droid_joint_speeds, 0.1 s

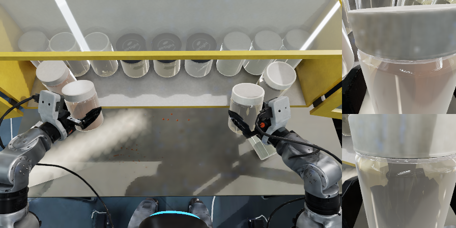R joints -46 -77 -3 -5 98 60 1, 362 -169 265, 78 52 -34, 49 -85 -18, 79. L joints -37 95 3 5 -97 57 -17, 346 252 265, 82 -40 -40, -36 -91 19, 80. Camera 90 7 805, 41 3 -91, 6 -100 0

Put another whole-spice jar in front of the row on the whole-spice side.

[0.01, 0.59, 0.19, -0.23, -0.75, -0.73, -0.21, 0.39, -0.03, -0.60, -0.03, -0.30, 0.56, -0.61, 0.30, 0.39]
